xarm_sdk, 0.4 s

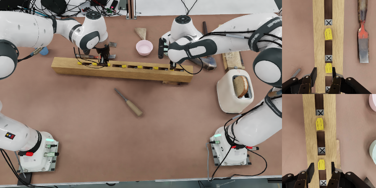R 431 -236 136, 0 -1 -100, 99 -12 0, 40. L 466 163 132, -2 1 -100, 99 -12 -2, 37. Camera -200 -24 1073, 43 -2 -90, -3 -100 1
right.set_servo_cartesian([431.4, -235.6, 135.9, -179.8, 0.7, 83.3])
right.set_gripper_position(387)
left.set_servo_cartesian([465.6, 163.3, 131.7, -178.6, -0.3, 83.1])
left.set_gripper_position(357)

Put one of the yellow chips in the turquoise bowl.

right.set_servo_cartesian([430.3, -237.2, 119.2, -180.2, 0.4, 83.1])
left.set_servo_cartesian([473.0, 158.7, 107.0, -179.6, -0.3, 82.9])
left.set_gripper_position(354)
